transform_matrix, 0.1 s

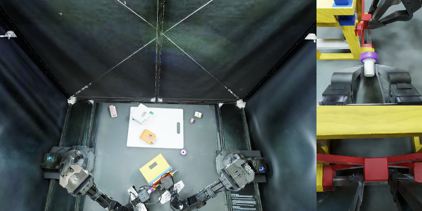R -100 -47 55, 57 42 -71, 60 -80 0, 22. L -154 35 21, 45 -61 -65, -80 -59 1, 19. Camera -177 10 1254, 42 -2 -91, 2 -100 3
right matrix: 0.570 0.596 0.566 -0.100 0.419 -0.803 0.424 -0.047 0.707 -0.005 -0.707 0.055; gripper: 0.022
left matrix: 0.390 -0.805 0.447 -0.154 -0.523 -0.593 -0.612 0.035 0.758 0.006 -0.652 0.021; gripper: 0.019

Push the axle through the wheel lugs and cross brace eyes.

right matrix: 0.574 0.589 0.569 -0.096 0.415 -0.808 0.418 -0.048 0.706 -0.004 -0.708 0.055; gripper: 0.000
left matrix: 0.397 -0.799 0.452 -0.150 -0.517 -0.601 -0.609 0.029 0.759 0.008 -0.652 0.021; gripper: 0.000
